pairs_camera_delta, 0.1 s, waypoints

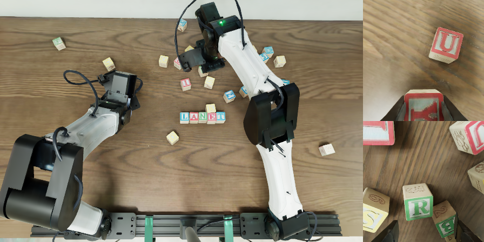R 79 -199 829, -9 9 99, -32 -95 6, 47. L -202 -74 799, -24 -26 94, 91 -40 12, 29. Camera 787, 2 -32 -95

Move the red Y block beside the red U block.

R: position x=+0 y=+0 z=+0 rotation rx=-0.2 ry=-0.1 rz=-0.3 grip=+1 | L: position x=-2 y=+1 z=+11 rotation rx=+0.9 ry=-1.2 rz=-1.3 grip=-10
